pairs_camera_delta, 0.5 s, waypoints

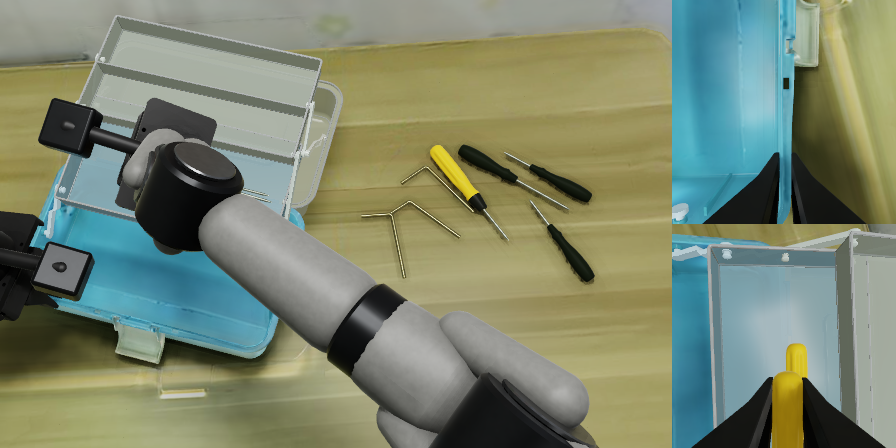R -184 -56 834, -36 0 93, 28 -95 11, 17. L -290 74 845, 32 45 83, -25 89 -38, 7. Camera 879, 0 -38 -92

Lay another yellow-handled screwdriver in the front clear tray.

R: position x=-13 y=+12 z=+18 rotation rx=+0.0 ry=-0.5 rz=-2.5 grip=-17 | L: rotation rx=-0.1 ry=-0.1 rz=+0.0 grip=-7
